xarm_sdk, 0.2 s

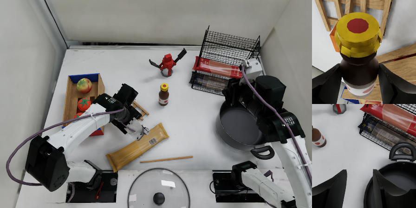R 269 -226 305, 87 25 -42, 27 -96 0, 36. L 261 186 122, 27 -11 -96, -70 67 -27, 50. Camera -155 46 951, 49 -1 -87, 0 -100 1
right.set_servo_cartesian([269.0, -226.0, 305.0, -179.9, -65.3, 15.8])
right.set_gripper_position(347)
left.set_servo_cartesian([261.3, 185.7, 122.1, -164.2, 5.8, -132.1])
left.set_gripper_position(484)

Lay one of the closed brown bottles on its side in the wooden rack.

right.set_servo_cartesian([269.0, -226.1, 304.8, -180.0, -65.3, 15.9])
right.set_gripper_position(350)
left.set_servo_cartesian([265.1, 185.0, 100.3, -163.8, 6.4, -131.5])
left.set_gripper_position(79)
